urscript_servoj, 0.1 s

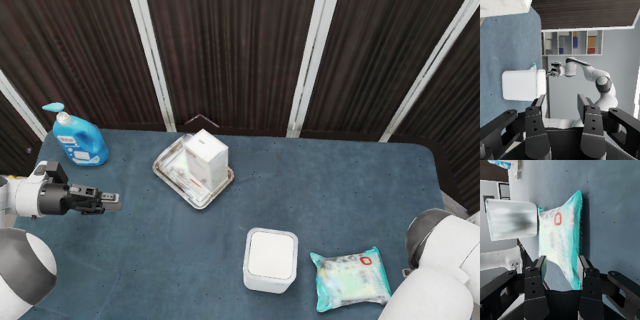R joints -22 44 -36 -109 43 79 -132, 315 -493 76, -6 88 -47, 3 -47 -88, 40. L joints 26 8 17 -131 -55 71 14, 385 309 306, 6 -99 -14, 1 -14 99, 40. Camera 57 -13 1129, 49 2 -87, 6 -100 1
servoj([-0.3860, 0.7754, -0.6219, -1.9100, 0.7575, 1.3742, -2.3105]) # right
rq_move(136) # right
servoj([0.4505, 0.1478, 0.2990, -2.2871, -0.9607, 1.2308, 0.2435]) # left
rq_move(135) # left

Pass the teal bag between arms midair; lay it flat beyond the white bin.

servoj([-0.3758, 0.7573, -0.6254, -1.9192, 0.7624, 1.3763, -2.2934]) # right
rq_move(134) # left
